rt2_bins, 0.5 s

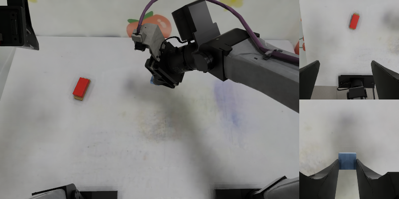R 327 19 96, 21 64 -74, 94 -34 -3, 29. L 276 277 326, 50 1 -86, -1 -100 -1, 87. Camera 59 48 614, 36 -1 -93, -1 -100 1

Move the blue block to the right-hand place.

0 127 69 128 129 128 129 255 128 128 128 128 128 128 0
